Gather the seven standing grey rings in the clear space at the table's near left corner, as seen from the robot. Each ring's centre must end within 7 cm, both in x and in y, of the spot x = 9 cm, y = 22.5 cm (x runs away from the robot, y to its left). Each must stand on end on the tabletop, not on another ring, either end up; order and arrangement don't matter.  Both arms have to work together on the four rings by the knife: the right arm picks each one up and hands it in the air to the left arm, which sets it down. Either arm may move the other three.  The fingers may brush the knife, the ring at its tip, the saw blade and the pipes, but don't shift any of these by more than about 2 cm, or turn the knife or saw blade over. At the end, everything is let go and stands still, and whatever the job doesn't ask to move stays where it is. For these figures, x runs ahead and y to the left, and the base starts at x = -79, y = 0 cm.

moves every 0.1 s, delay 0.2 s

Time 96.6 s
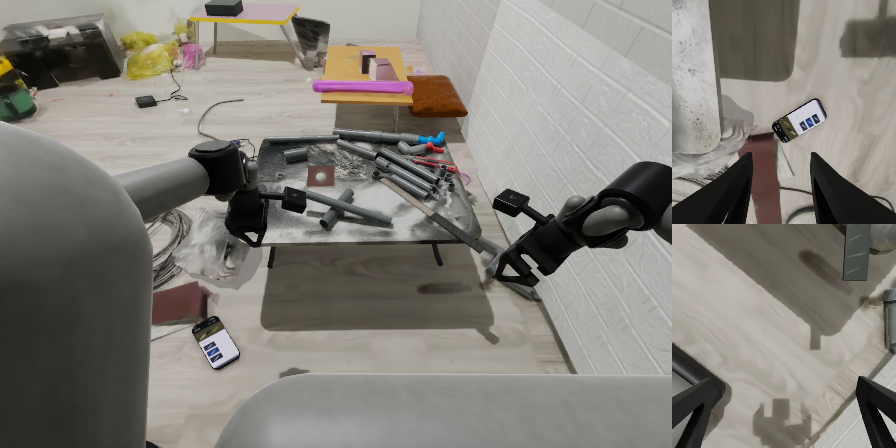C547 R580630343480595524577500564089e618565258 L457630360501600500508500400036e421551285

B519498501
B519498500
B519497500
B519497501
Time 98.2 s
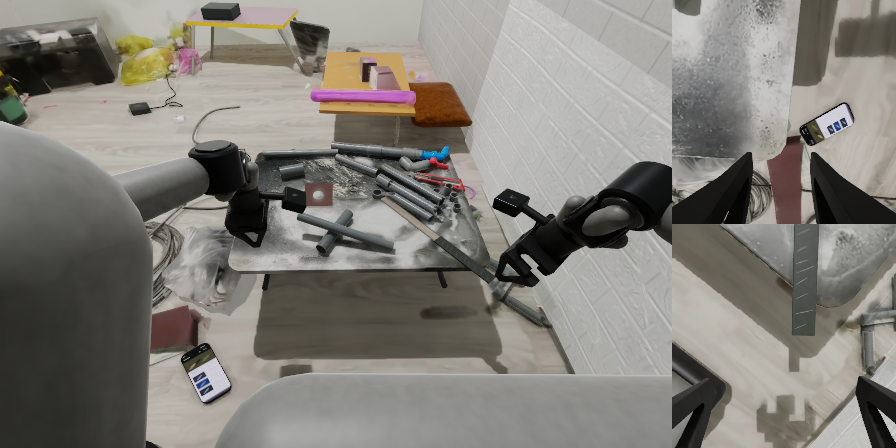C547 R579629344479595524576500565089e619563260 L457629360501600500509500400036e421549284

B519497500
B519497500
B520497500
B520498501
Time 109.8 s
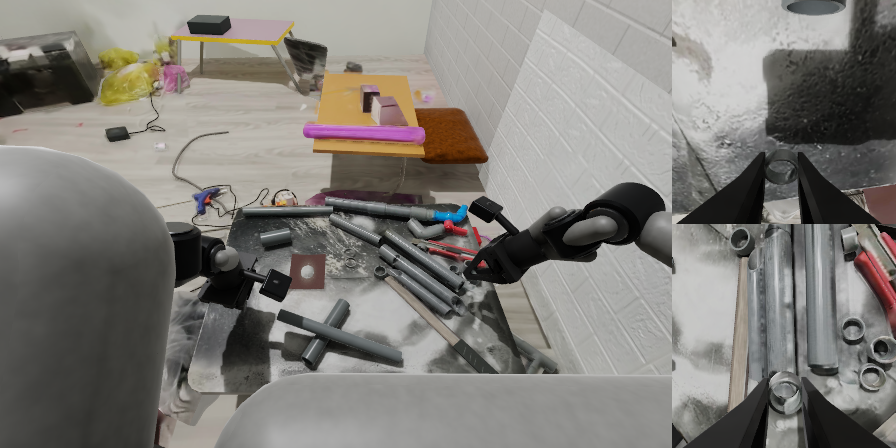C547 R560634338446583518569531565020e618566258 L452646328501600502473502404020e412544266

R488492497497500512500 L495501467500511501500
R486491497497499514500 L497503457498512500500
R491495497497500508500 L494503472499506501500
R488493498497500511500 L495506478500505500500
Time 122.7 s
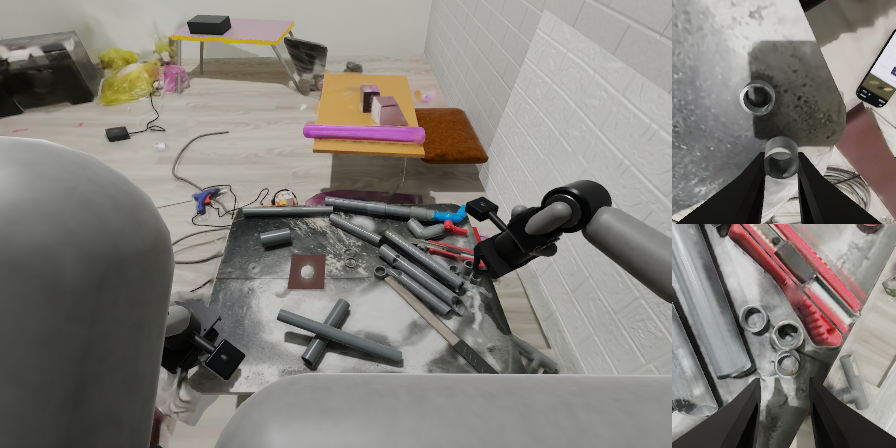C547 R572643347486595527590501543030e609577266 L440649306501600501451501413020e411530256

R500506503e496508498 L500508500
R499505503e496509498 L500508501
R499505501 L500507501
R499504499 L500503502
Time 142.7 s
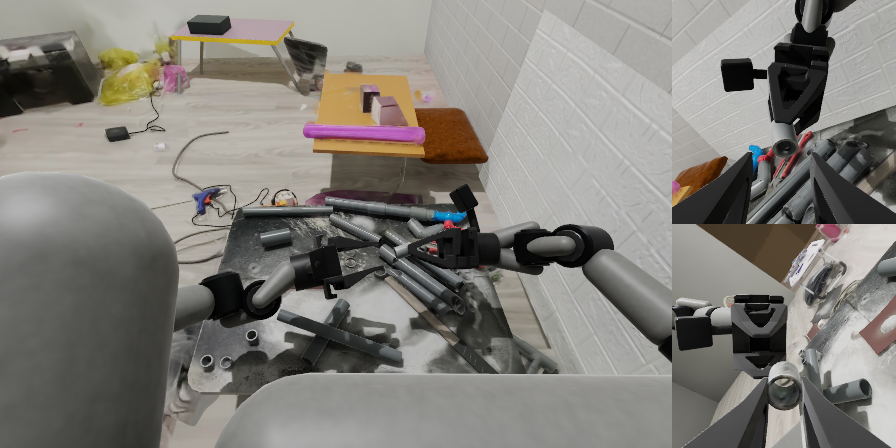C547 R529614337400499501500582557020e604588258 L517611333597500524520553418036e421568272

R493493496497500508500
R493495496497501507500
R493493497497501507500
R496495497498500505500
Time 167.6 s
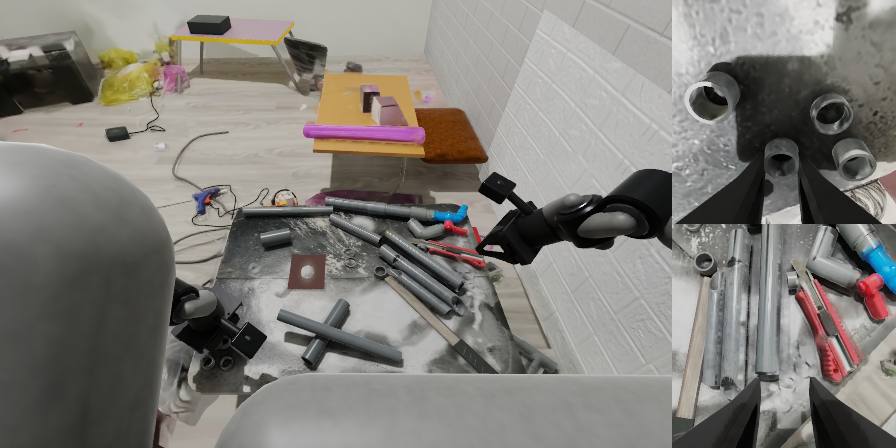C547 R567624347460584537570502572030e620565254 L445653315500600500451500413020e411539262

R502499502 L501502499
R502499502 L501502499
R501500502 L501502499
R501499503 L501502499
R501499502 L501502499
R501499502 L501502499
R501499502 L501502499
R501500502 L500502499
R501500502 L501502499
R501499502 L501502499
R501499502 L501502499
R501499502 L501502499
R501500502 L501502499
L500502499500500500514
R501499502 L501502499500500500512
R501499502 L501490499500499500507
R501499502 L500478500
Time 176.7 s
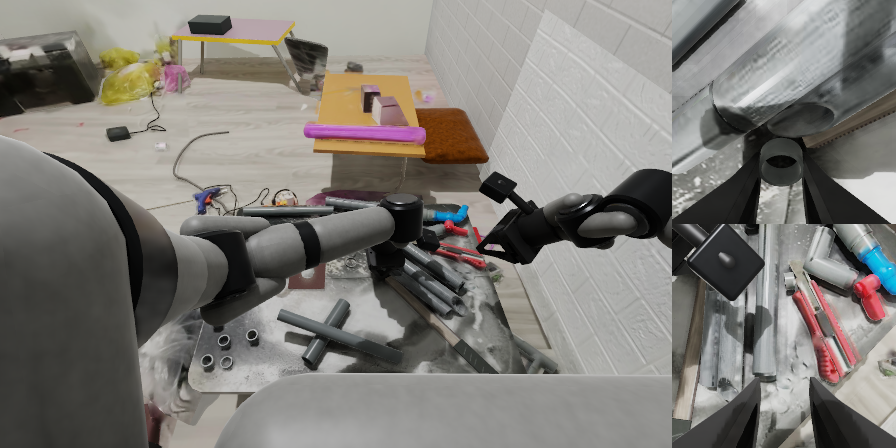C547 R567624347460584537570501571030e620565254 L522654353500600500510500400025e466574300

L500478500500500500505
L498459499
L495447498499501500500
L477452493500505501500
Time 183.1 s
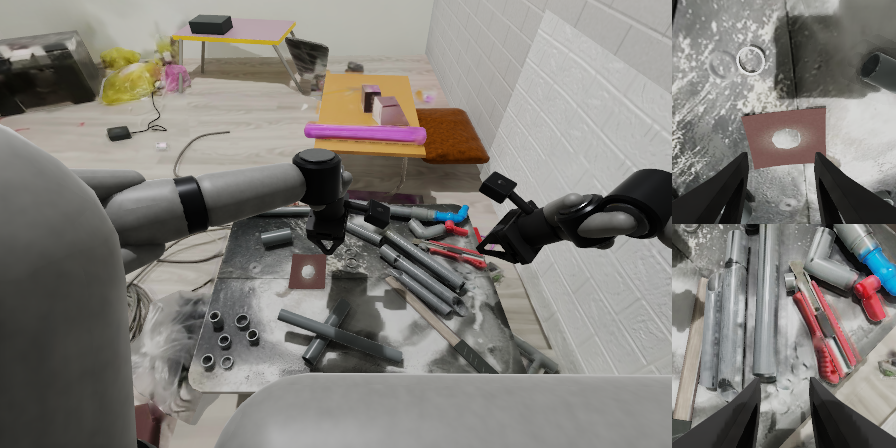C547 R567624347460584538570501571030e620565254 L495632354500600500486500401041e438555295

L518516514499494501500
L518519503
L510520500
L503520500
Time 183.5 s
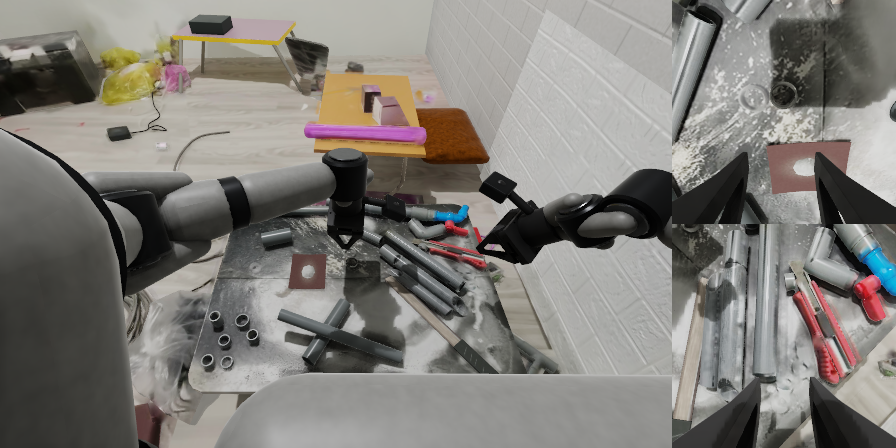C547 R567624347460584538570501571030e620565254 L505636361500600500491500400041e448560300

L502512500
L500509500
L502508501
L502510499
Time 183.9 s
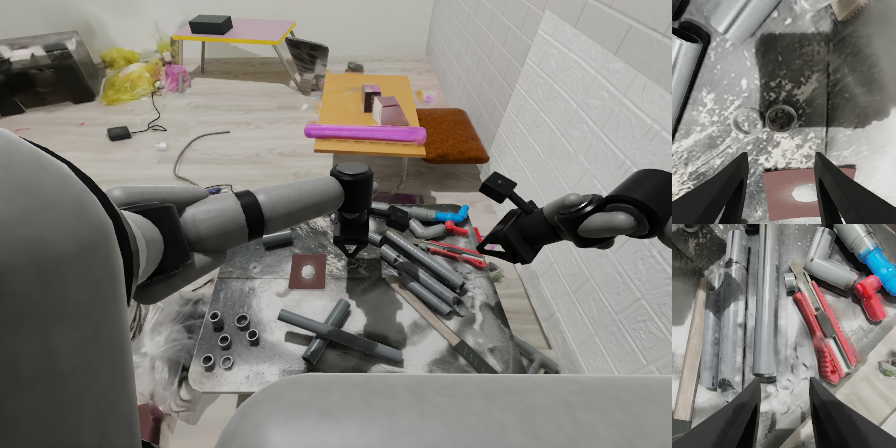C547 R567624347460584538570501571030e620565254 L506643360500600500492500400041e451564300

L501509499
L501507500
L501504500
L501504500
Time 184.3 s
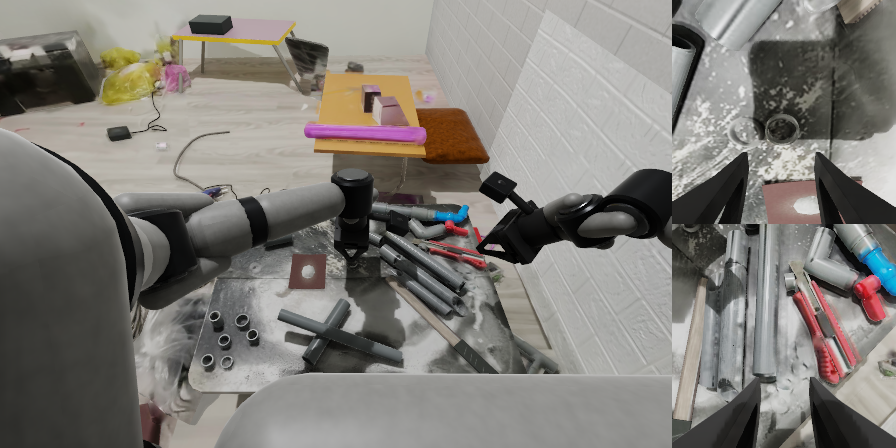C547 R567624347460584538570501571030e620565254 L507646360500600500492500400041e452566300

L501506500
L501505500
L501503499
hold
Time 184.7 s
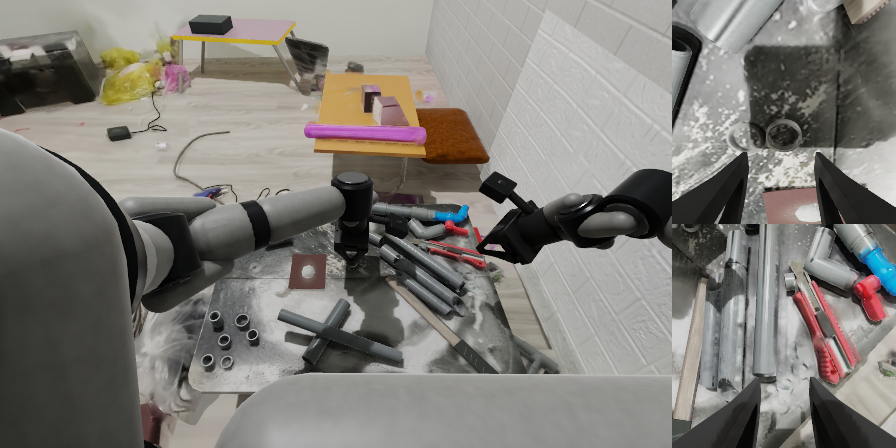C547 R567624347460584538570501571030e620565254 L507648361500600500492500400041e453567300

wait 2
L501501500
L501503500
L501508500
L501512500
L501513499
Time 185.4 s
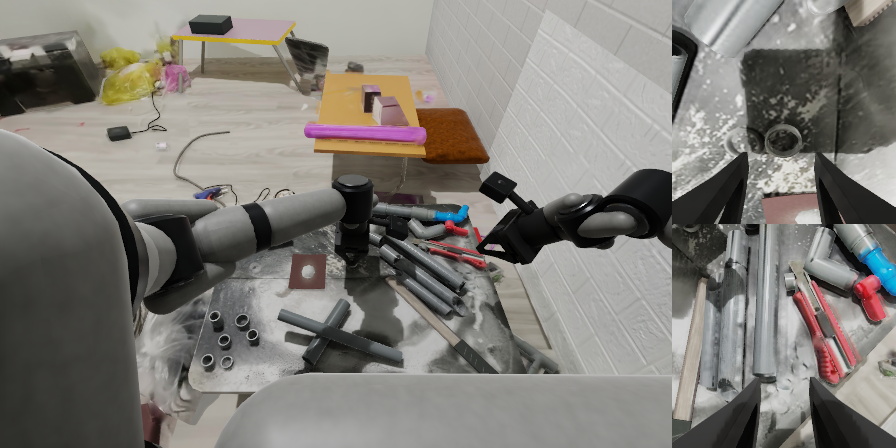C547 R567624347460584538570501571030e620565254 L507649361500600500492500400041e453567299

L501511498
L501507499
L501504500
L500501501500499500495
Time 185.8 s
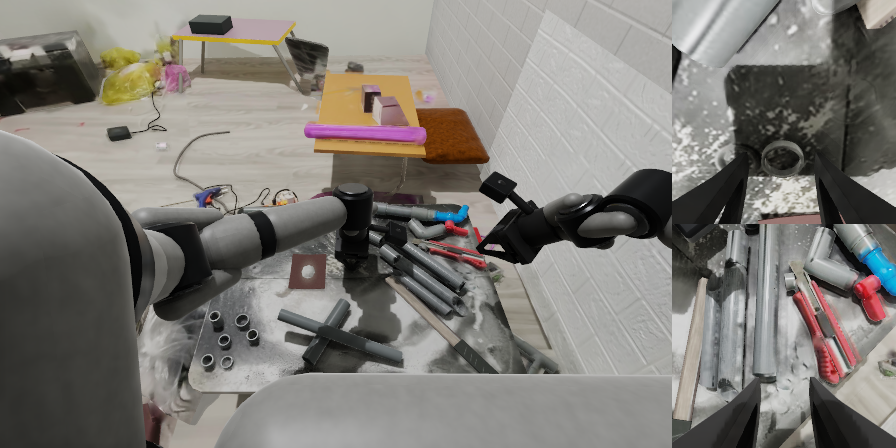C547 R567624347460584538570501571030e620565254 L507654360500600500492500400041e455570299

L500500500500499500495
L500500500500500500490
L500500500500500500490
L500500499500500500490
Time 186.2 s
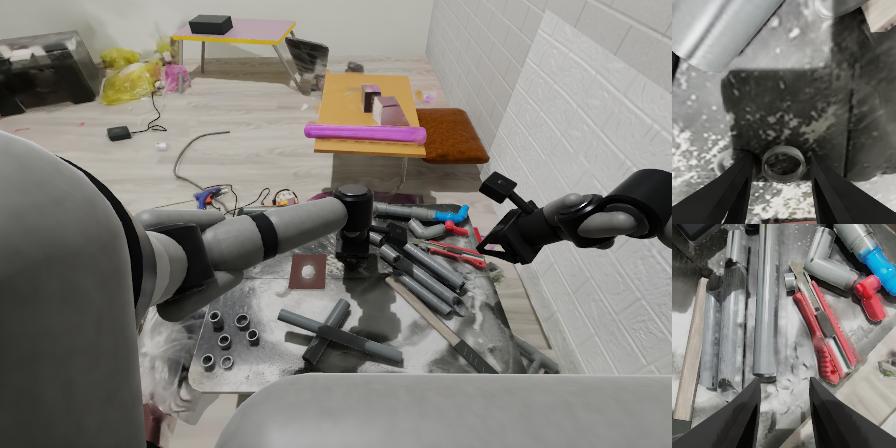C547 R567624347460584538570501571030e620565254 L507655361500600500492500400035e455570299

L500500499500500500490
L499500500500500500490
L499501500500500500490
L499501499500500500495
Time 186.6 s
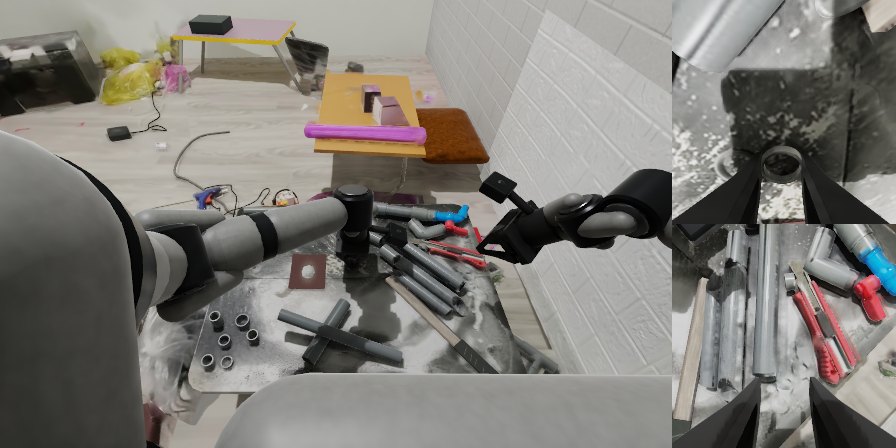C547 R567624347460584538570501571030e620565254 L507655361500600500492500400024e455570299

L499500499500500500495
L499492499500500500495
L499484499500499500505
L499465498
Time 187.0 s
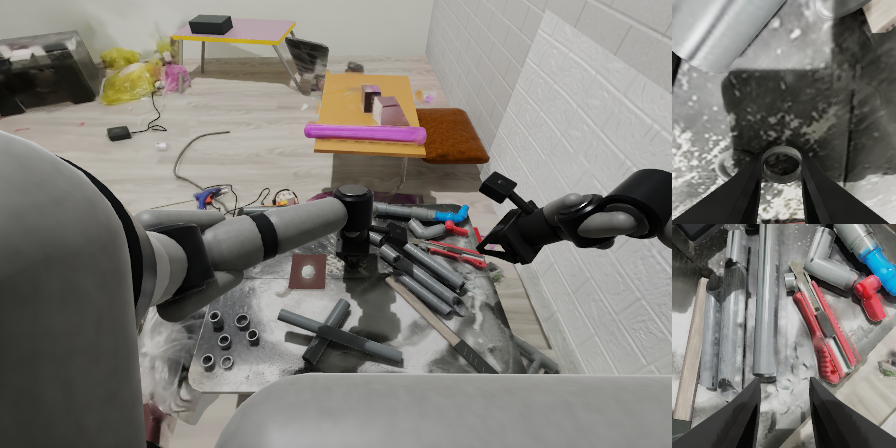C547 R567624347460584538570501571030e620565254 L508655361501600500492500400024e455570299

L495452498
L487450491500502501500
L480455482499505501500
L471474473498505502500
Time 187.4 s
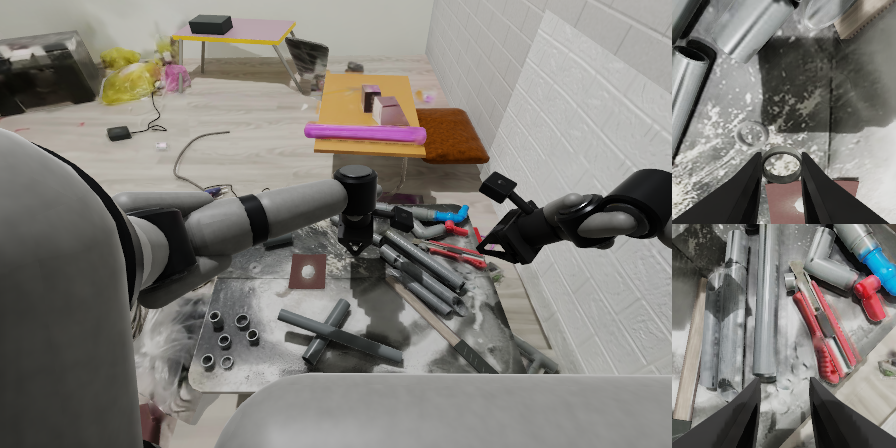C547 R567624347460584538570501571030e620565254 L509643361502600501492501400024e452565300

L468487472498504502500
L468494469498504502500
L471497468498505502500
L472499470499506501500
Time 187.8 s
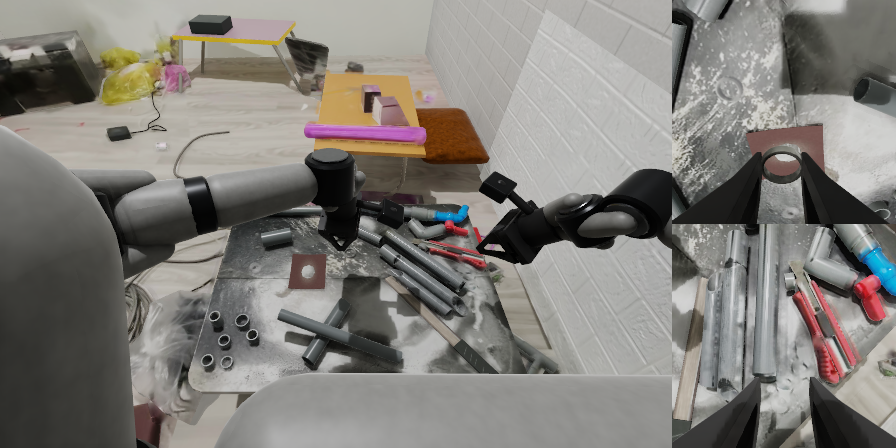C547 R567624347460584538570501571030e620565254 L500630351502600501483501401024e438555295

L471499471500506501500
L470501469499505501500
L471502468498505501500
L472501469499505501500
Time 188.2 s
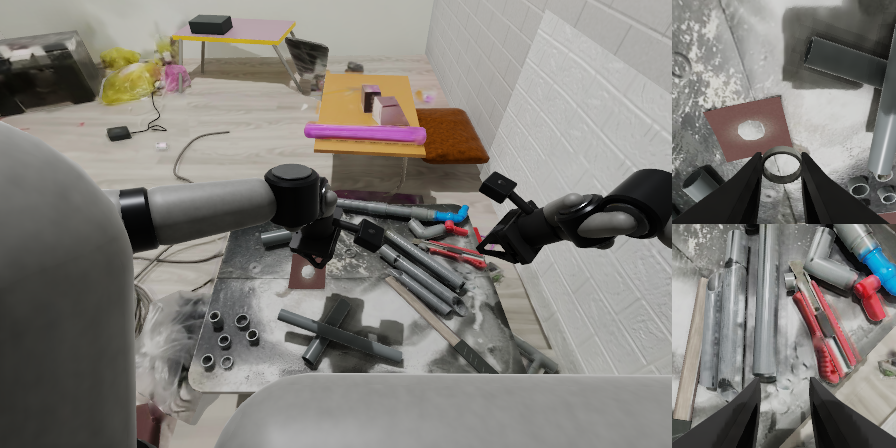C547 R567624347460584538570501571030e620565254 L491629342501600502475502403024e428550288

L472502468498505500500
L472502468498505500500
L471502468499504501500
L473502466499505501500
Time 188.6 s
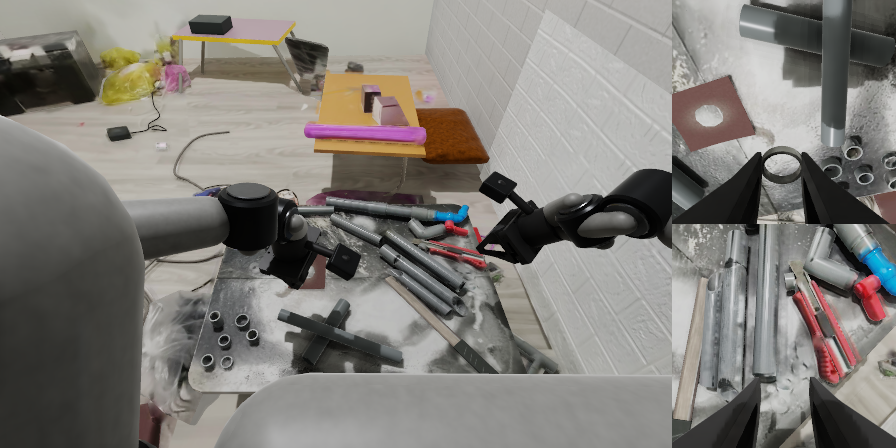C547 R567624347460584538570501571030e620565254 L480629330501600502466502406024e419541276

L472502468499505501500
L471502470499505501500e495470474
L473507471499505501500e498475477
L474509477500505501500
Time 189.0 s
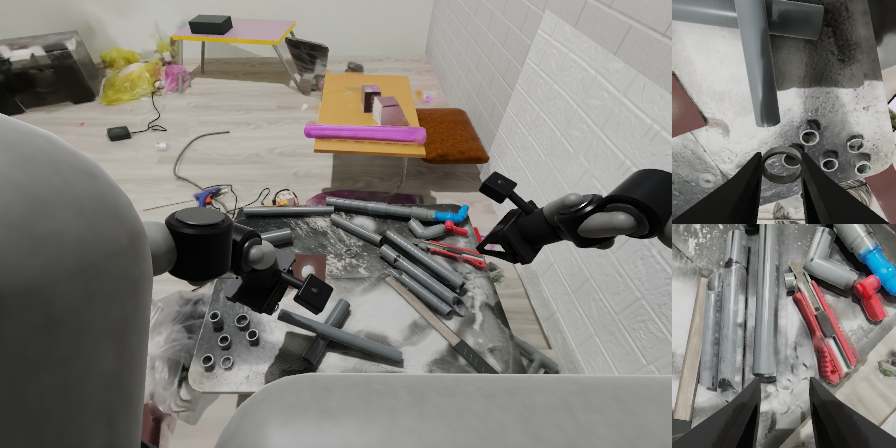C547 R567624347460584538570501571030e620565254 L470630317501600501458501409024e414533266

L473511481501503501500
L479522478499502501500
L485530483499502501500
L492523487
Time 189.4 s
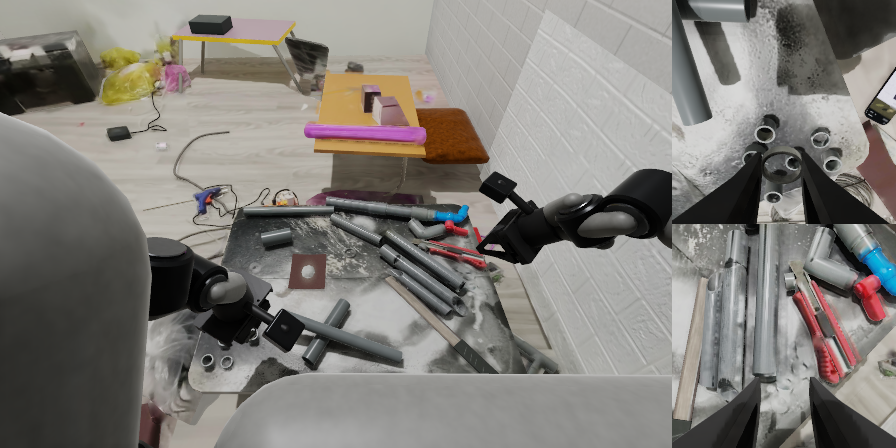C547 R567624347460584538570501571030e620565254 L461634309501600501452502412024e413527259

L501523492
L502527498
L502530496
L501524498
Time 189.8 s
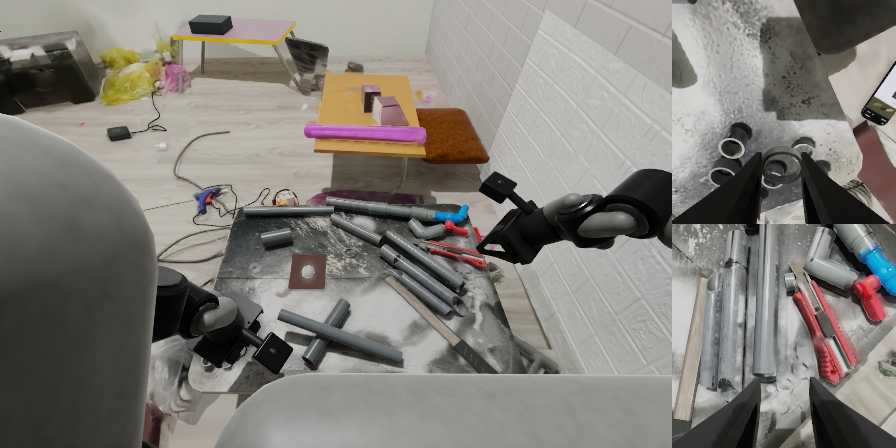C547 R567624347460584538570501571030e620565254 L458644305500600500451501413024e413531260

L500516501
L499511501
L499506501
L499503502
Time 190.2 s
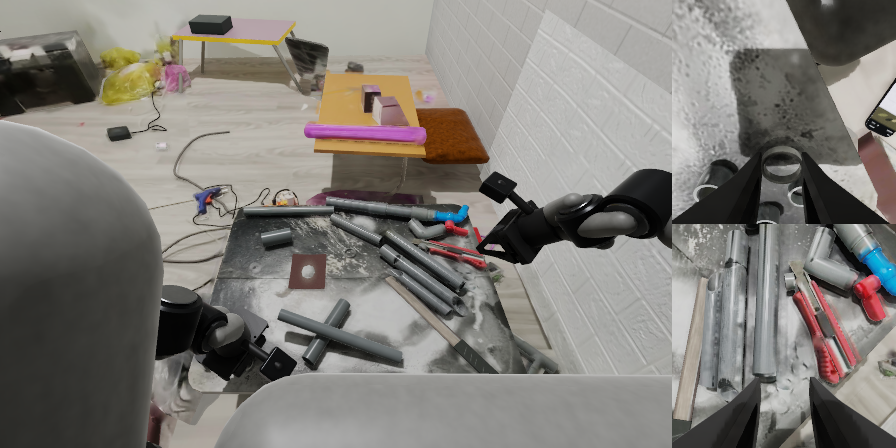C547 R567624347460584538570501571030e620565254 L458653304501600499450500413024e413537263

L498501501501499501514
L498500501501499501513
L499494500500499500509
L499487499
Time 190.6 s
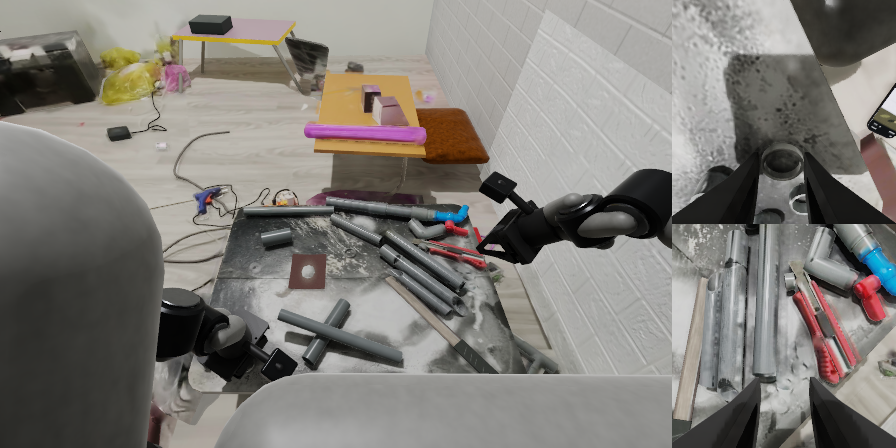C547 R567624347460584538570501571030e620565254 L458654305500600500450500413032e413538264

L499472499
L497460500
L496455503
L495456507
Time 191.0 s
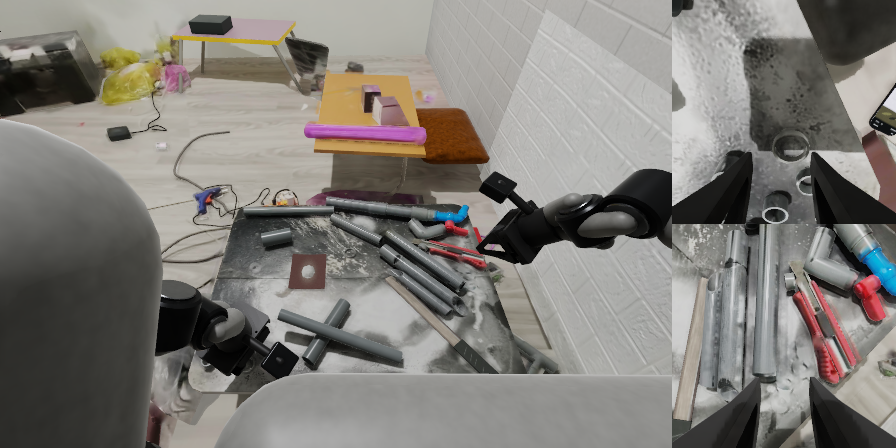C547 R567624347460584538570501571030e620565254 L459647306502600501450502413036e413534262

L496469512
L496482515
L498492510
L498494507
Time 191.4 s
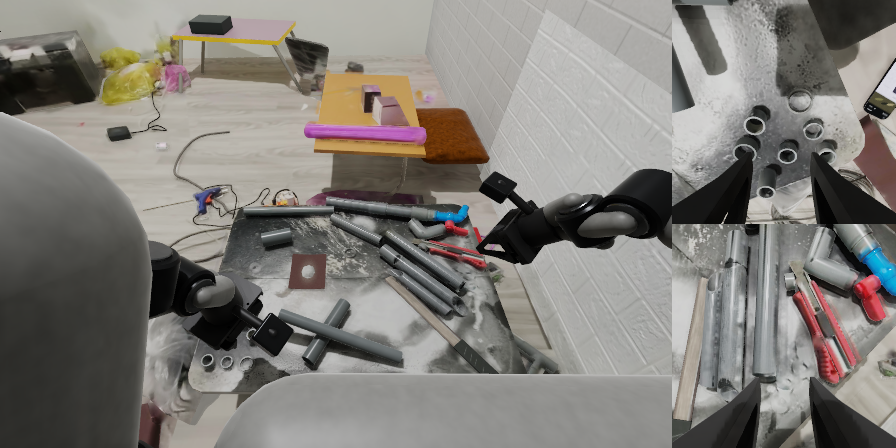C547 R567624347460584538570501571030e620565254 L459633309501600501450502413036e413525257

L500494508e504495506
L500495506e504494505
L500496507
L502497507
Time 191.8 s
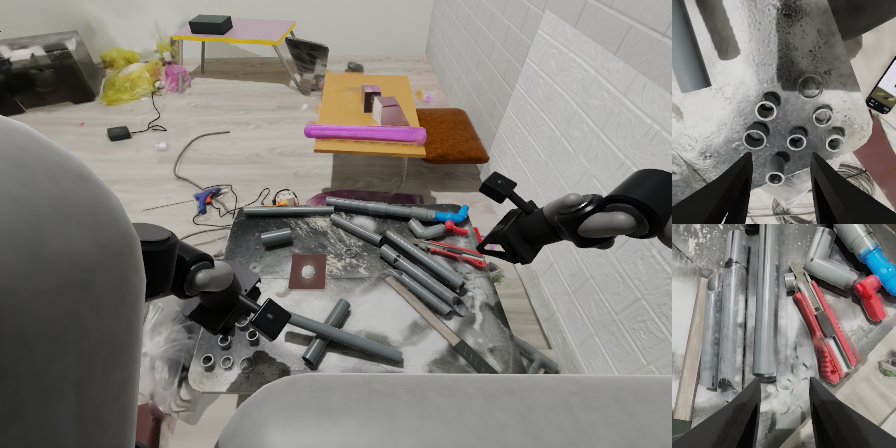C547 R567624347460584538570501571030e620565254 L457631313500600500451501413036e413524258

L500498507
L500498505
hold
hold
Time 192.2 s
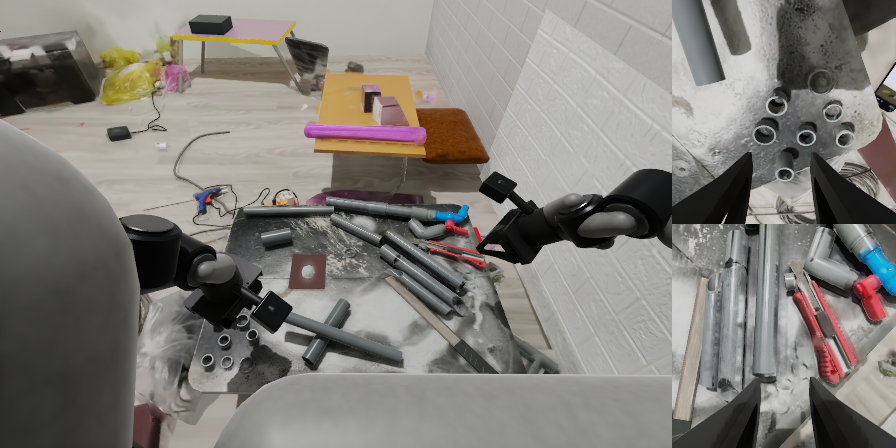C547 R567624347460584538570501571030e620565254 L458631316501600501451502413036e414524260

hold
hold
hold
hold
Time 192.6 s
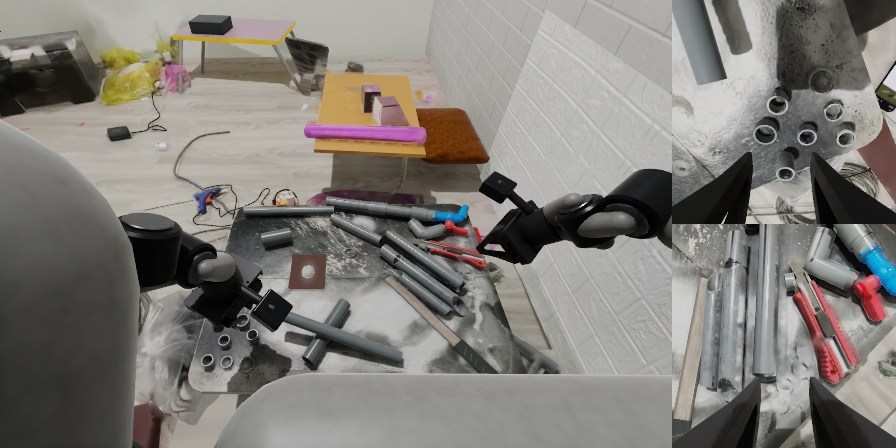C547 R567624347460584538570501571030e620565254 L458631316501600501451501413036e414524260

hold
hold
hold
hold
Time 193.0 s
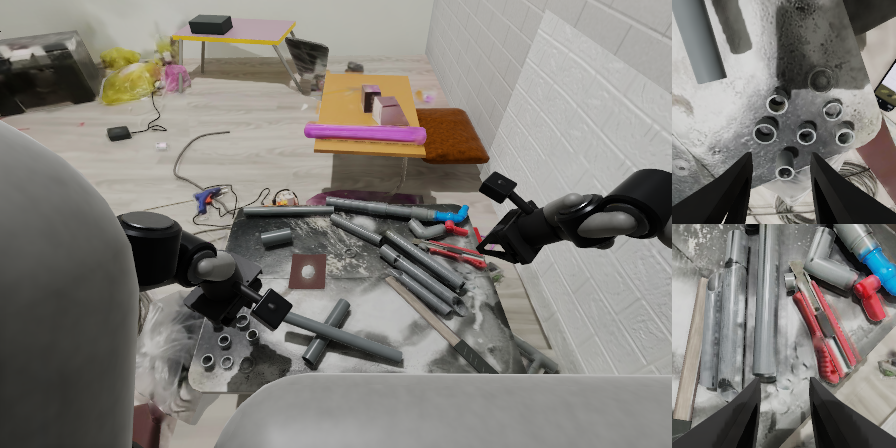C547 R567624347460584538570501571030e620565254 L458631316501600500451501413036e414524260

hold
hold
hold
hold
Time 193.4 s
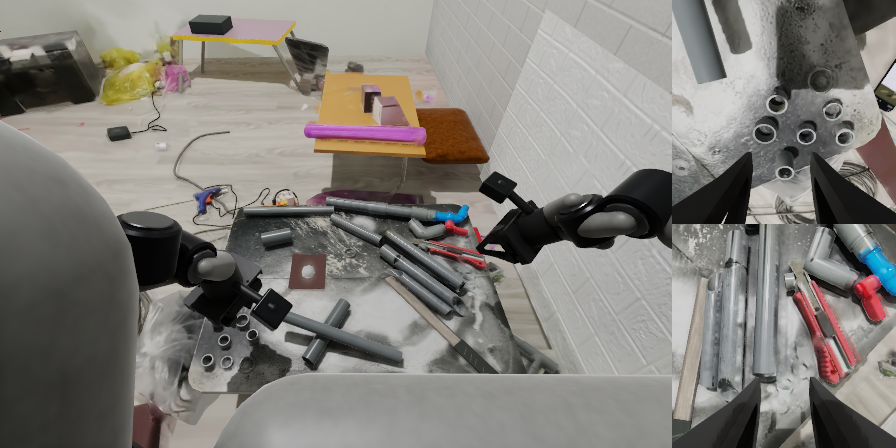C547 R567624347460584538570501571030e620565254 L458631316501600500451501413036e414524260

hold
hold
hold
hold
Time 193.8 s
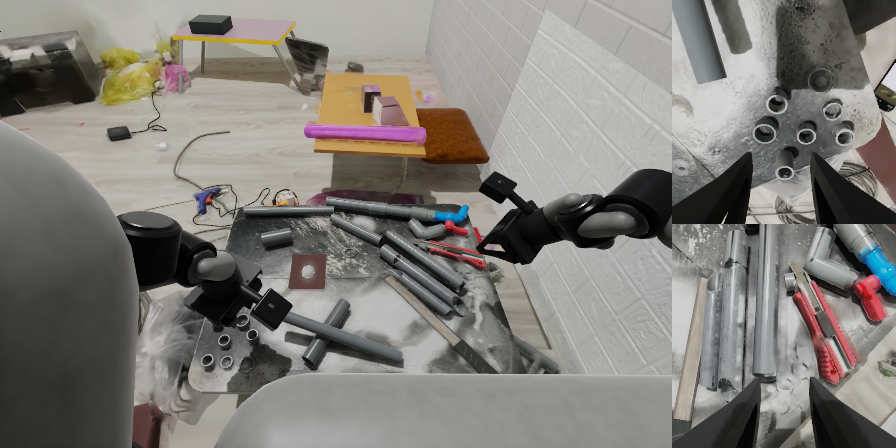C547 R567624347460584538570501571030e620565254 L458631316501600500451501413036e414524260

done
